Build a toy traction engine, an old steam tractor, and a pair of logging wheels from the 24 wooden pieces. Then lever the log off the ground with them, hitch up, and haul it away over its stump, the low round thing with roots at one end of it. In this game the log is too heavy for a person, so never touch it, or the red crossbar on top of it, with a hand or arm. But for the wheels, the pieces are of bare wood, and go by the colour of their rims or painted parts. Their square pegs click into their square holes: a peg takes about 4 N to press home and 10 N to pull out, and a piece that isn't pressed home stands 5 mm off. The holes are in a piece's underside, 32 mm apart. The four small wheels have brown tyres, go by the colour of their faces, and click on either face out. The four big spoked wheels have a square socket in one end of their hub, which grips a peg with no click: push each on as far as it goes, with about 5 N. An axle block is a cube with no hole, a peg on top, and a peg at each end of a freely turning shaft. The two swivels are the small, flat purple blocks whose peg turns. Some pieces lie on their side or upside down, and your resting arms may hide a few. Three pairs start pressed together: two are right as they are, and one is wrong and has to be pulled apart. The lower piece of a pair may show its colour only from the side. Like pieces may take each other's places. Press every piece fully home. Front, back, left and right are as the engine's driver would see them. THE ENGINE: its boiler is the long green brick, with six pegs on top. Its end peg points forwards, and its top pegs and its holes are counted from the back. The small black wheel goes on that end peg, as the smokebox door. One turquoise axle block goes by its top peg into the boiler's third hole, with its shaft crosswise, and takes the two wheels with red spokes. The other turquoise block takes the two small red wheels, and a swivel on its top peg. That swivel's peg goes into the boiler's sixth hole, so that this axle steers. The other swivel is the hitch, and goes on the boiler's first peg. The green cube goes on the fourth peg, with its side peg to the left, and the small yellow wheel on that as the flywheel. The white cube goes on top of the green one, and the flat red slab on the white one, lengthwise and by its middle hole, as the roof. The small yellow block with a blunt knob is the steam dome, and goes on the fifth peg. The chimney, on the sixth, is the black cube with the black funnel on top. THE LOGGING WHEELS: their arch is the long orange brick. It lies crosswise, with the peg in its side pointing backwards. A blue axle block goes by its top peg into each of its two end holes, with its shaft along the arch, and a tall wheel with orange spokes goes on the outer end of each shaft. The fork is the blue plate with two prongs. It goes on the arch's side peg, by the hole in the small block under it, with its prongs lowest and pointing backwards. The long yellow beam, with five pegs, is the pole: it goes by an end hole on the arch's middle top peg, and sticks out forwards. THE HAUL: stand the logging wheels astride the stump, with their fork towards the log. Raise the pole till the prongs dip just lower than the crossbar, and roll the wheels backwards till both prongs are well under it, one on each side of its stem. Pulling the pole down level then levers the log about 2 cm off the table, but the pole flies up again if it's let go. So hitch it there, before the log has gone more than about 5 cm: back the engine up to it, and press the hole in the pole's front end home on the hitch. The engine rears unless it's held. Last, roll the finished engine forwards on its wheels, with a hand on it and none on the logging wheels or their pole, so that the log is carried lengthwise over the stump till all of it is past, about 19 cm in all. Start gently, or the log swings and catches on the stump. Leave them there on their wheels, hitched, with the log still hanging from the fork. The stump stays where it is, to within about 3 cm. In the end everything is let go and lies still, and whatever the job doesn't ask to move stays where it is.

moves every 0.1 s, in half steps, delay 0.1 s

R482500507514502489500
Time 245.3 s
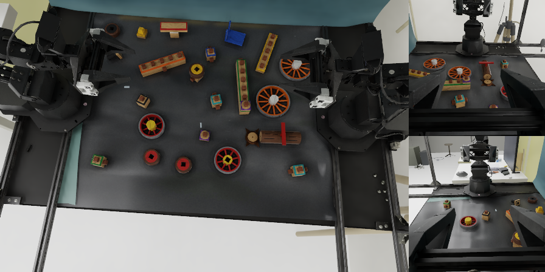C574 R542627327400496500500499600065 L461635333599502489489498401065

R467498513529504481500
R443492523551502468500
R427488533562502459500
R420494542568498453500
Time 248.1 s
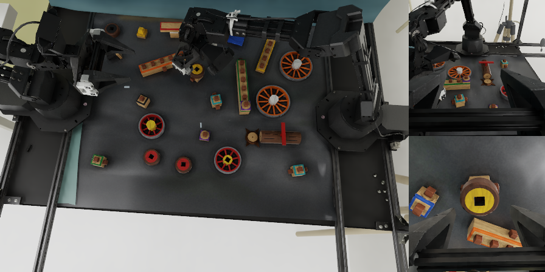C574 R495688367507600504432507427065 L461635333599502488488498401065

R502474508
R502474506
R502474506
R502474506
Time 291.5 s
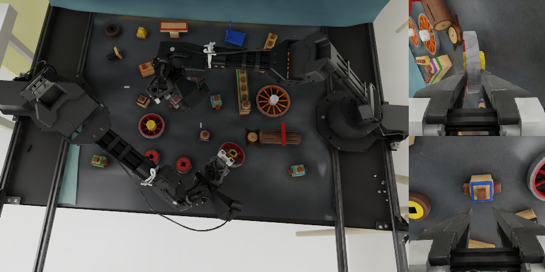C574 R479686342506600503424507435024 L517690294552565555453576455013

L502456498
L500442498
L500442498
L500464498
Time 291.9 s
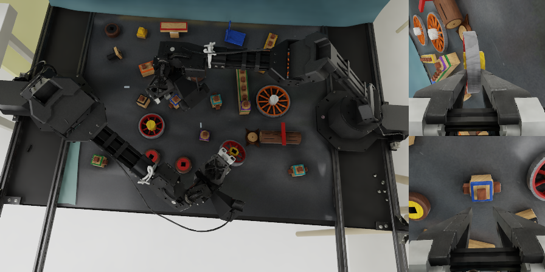C574 R479686342506600503424507435024 L518682294552565555454576455013

L500484498
L500498496
hold
hold
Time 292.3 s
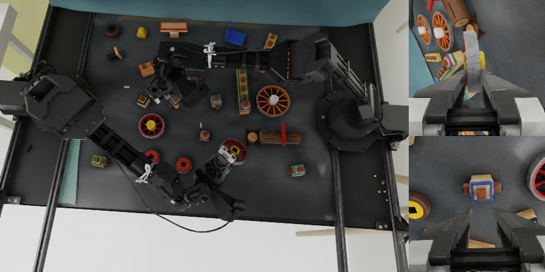C574 R479686342506600503424507435024 L518680294552565555454576454013

hold
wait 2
L478504501507506516490
L458506508515512529490
L427508513522520549490
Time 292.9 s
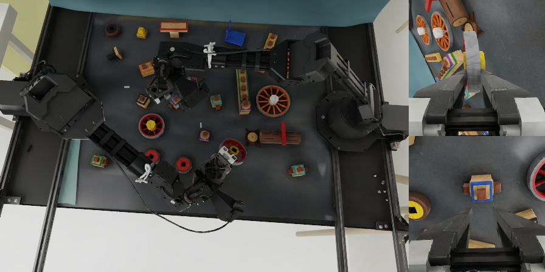C574 R479686342506600503424507435024 L516680294549567556447574459013

L405510518529526563490
L389512519529530571490
L383510519527532573490
L379510519523532573490
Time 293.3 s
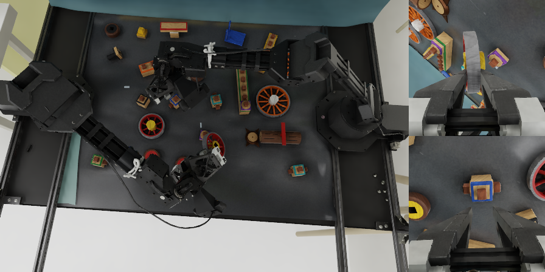C574 R479686342506600503424507435024 L500679299531573561415550483013

L379508521523532575490
L377506523519534577490
L377506525517534577490
L375504528513536577490
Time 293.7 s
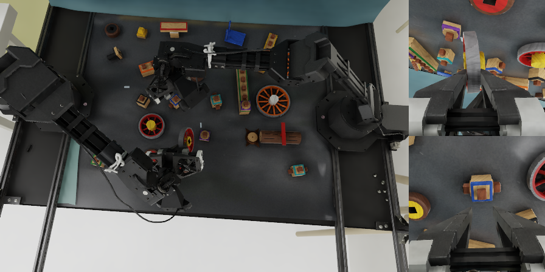C574 R479686342506600503424507435024 L483677303511574566401508507013

L375502530511536578490
L373500530510536580490
L373500530508536582490
L373498530504536582490
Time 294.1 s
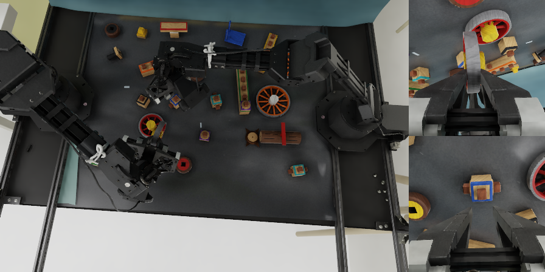C574 R479686342506600503424507435024 L465676307492572569412462529013

L373496534504534582490
L375494534500534582490
L375494534498534584490
L387516529495528576490
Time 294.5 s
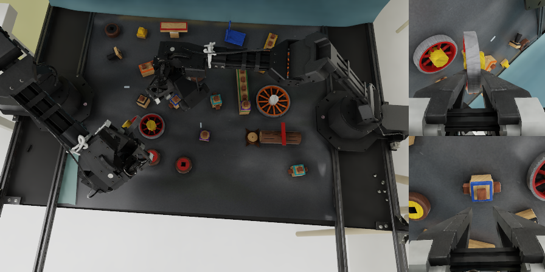C574 R479686342506600503424507435024 L446674311475566571447429547013

L401538528497524568490
L435558519500514544490
L460566512503506524490
L474552509505502514490
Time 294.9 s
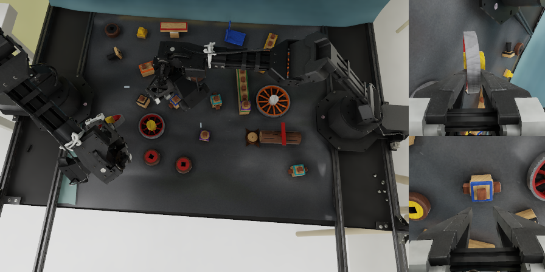C574 R479686342506600503424507435024 L437681313467562571470422554013

L478532509507502512490
L480520509507502512490
L480518509509502512490
L480516509509500512490
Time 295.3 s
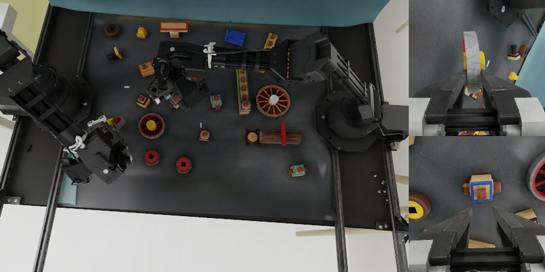C574 R479686342506600503424507435024 L436683313467562571471422555013

L482516509507502512490
L486510509506500508490
L492506504502500506490
L494502502
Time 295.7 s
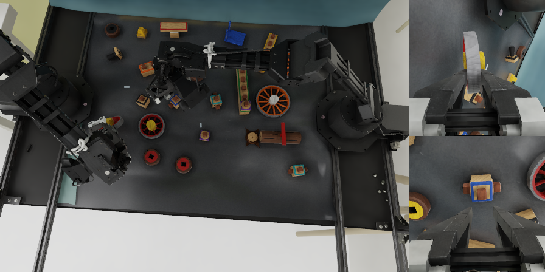C574 R479686342506600503424507435024 L434685314464559573474419553013

hold
hold
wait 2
L500508500
L498518498
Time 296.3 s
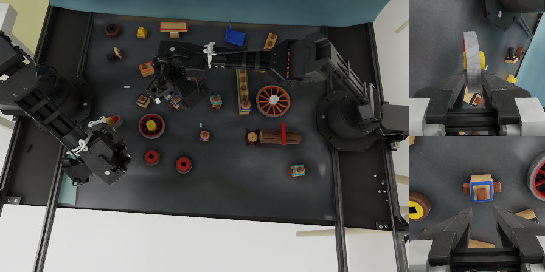C574 R479686342506600503424507435024 L434685314464558573475419553013

L498524498
L498526498
L500518498
L500510498
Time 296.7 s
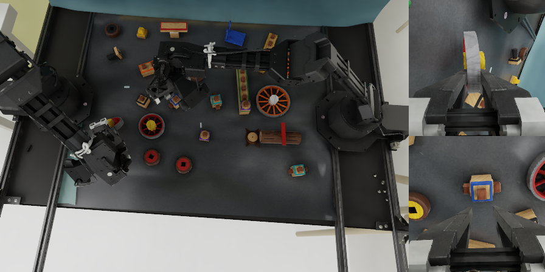C574 R479686342506600503424507435024 L434689314464558573476418553013

hold
hold
L500500500500500498540
L500500500500500498540
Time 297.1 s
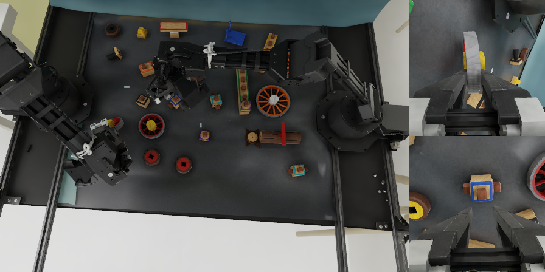C574 R479686342506600503424507435024 L433690314464558573476418553020

L500500498500500498536
L500500498500500498516
hold
hold
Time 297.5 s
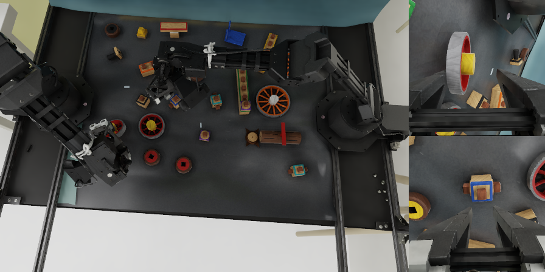C574 R479686342506600503424507435024 L433690314464558573476419553055

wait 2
L506508496
L512518491498498498500
L514526489
L514528489
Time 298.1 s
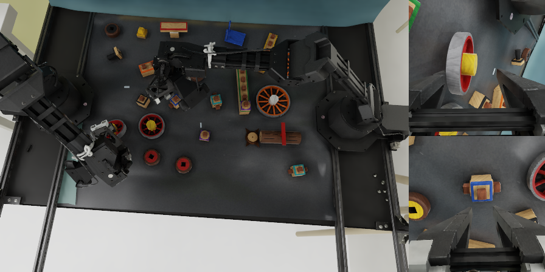C574 R479686342506600503424507435024 L434692313464558573475419553055

L512528491
L512528491
L508520494500500500500
L502508500
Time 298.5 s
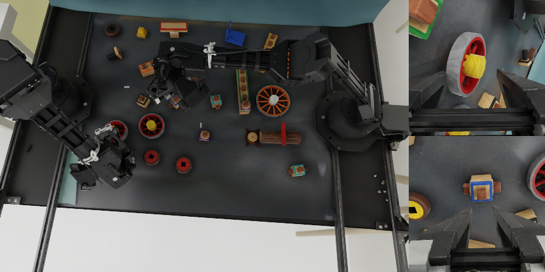C574 R479686342506600503424507435024 L435696312464558573475419553055

hold
hold
L506500492
L509500486
L513498477
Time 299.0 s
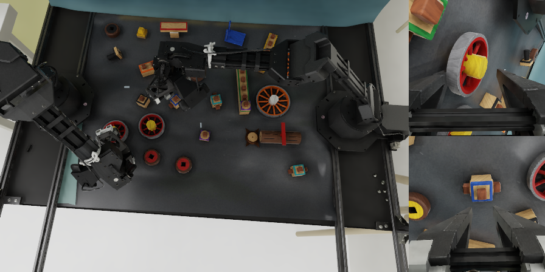C574 R479686342506600503424507435024 L435697312464559573475419553055

L513498475
L515482471
L515466469
L517458469
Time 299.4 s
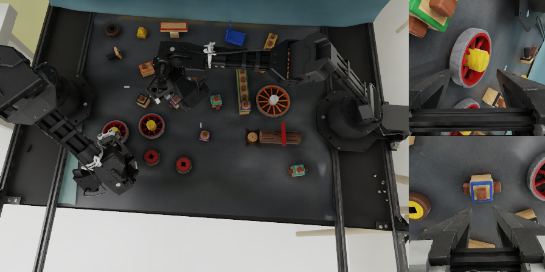C574 R479686342506600503424507435024 L438694308464558573475418552055

L515458469
L511470477
L507482486
L506488490
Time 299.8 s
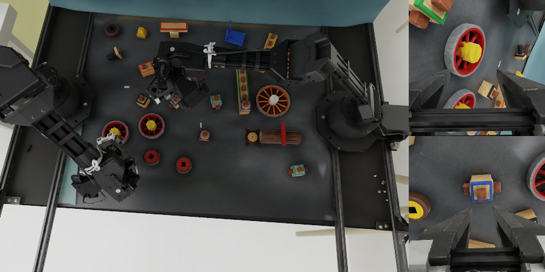C574 R479686342506600503424507435024 L439690305464557574475418551055

L506490492
L504492492
L504494494
L502496498
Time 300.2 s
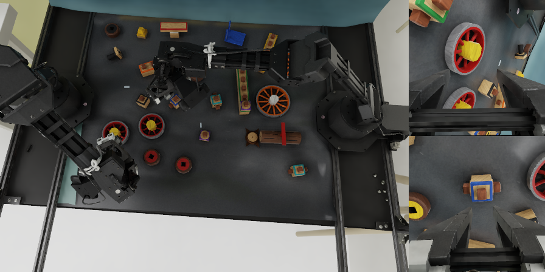C574 R479686342506600503424507435024 L439689304464558573475419552055

hold
hold
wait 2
L506502498499488488510
L510502496499474474510
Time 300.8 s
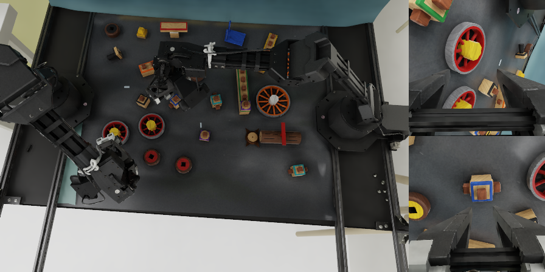C574 R479686342506600503424507435024 L439689304464559572473419552059

L518504491496456456506
L526504493494442446500
L530504495493432442500
L530504497494428444500
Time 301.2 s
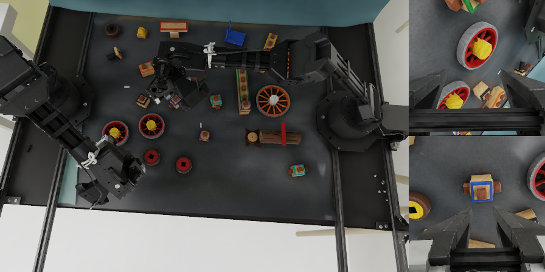C574 R479686342506600503424507435024 L443688302465572559435436540064

L528502497492426448500
L530500495492426450500
L532496495492422452500
L534496495490420454500
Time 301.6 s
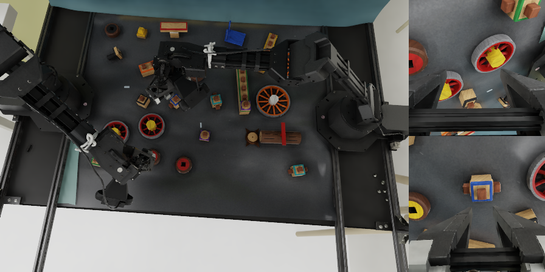C574 R479686342506600503424507435024 L446687301469586540407463506064

L536494494490420456500
L538492494488418458500
L538488496486418463500
L540486496484416465500
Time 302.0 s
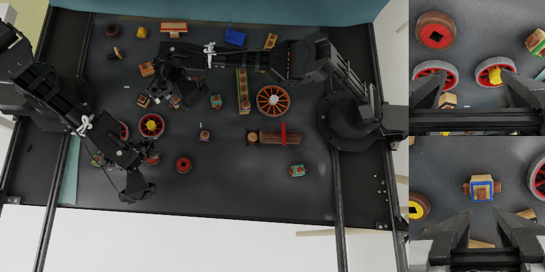C574 R479686342506600503424507435024 L449684298478595520409487461064

L544484498483414469500
L544484500483414471500
L542504500483422475500
L540526500483428477500
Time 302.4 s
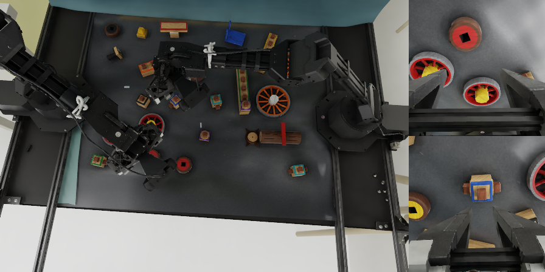C574 R479686342506600503424507435024 L454682296491600502437496422064

L526548503487454485500
L514562505494478492500
L506550508498490498500
L502532508500492502500
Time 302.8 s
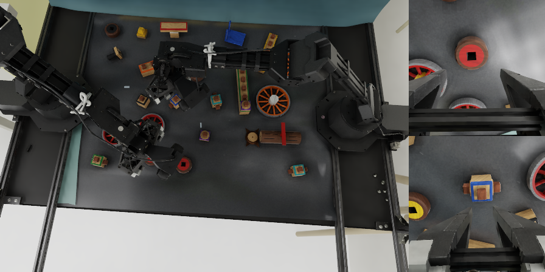C574 R479686342506600503424507435024 L457689294499600495451495413064

L502520508502494502500
L502516510502494502500
L500518510502494502500
L502516510502494502500
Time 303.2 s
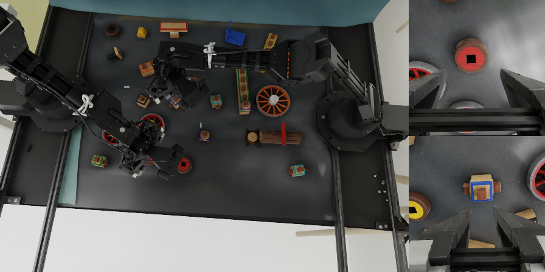C574 R479686342506600503424507435024 L457690294499600495452495412064

L502512508
L500508506
hold
hold
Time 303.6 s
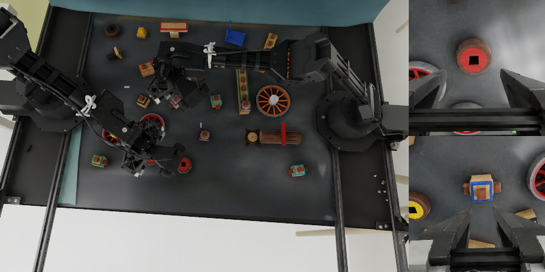C574 R479686342506600503424507435024 L457692295498600496454496411064

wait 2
R519486515500504500500 L498520500500498502500
R535470532500506500500 L498540498500496502500
R566450553500514500500 L498550500
R589442574500520500500 L498546498
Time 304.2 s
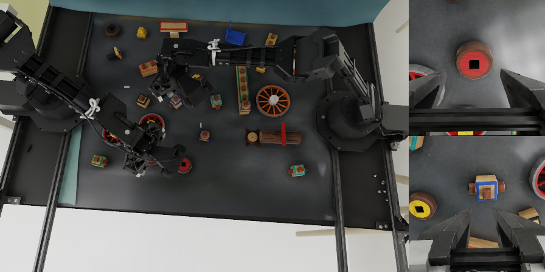C574 R485681345506600503423507437024 L457697295497600496456496411064

R609442575500522500500 L500536498
R621450569500522500500 L498530498
R631462554498520498500 L500516498
R634470544498520498500 L498508498
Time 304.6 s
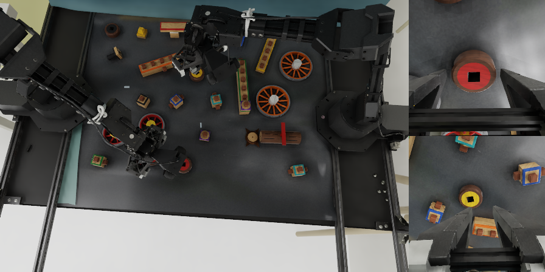C574 R505670357505600503415506447024 L457702295498600496456496410064

R640482534498520496500
R643492526498520496500
R641504514498520496500 L498500498500500500460
R636512508498520496500 L498500500500498500460
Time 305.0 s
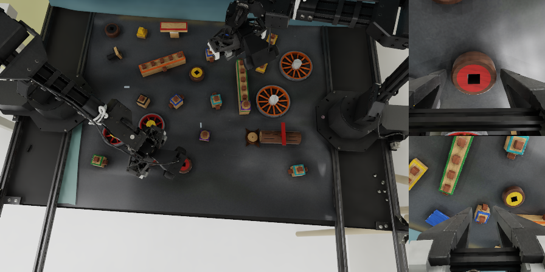C574 R529664362504600502410505458024 L457703295498600496456496410052

R608520501498514494500 L498500500500500500460
R582522498496512494500 L498500498500500500460
R544524498496506494500 L500500500500500500460
R520522499496504494500 L502496498498500498460
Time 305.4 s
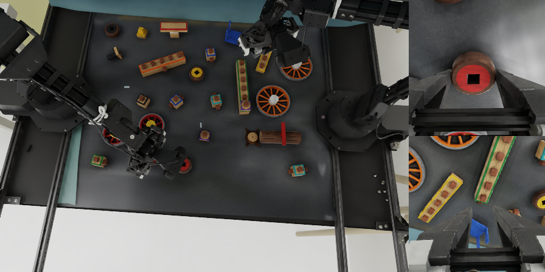C574 R544664362504600502407504464024 L457703295497600496456496410051

R508522502498502494500 L510470496
R506522502496502492500 L518446495500498498490
R506522502496500492500 L561426485498490498490
R504522504498500494500 L603418473498482496490
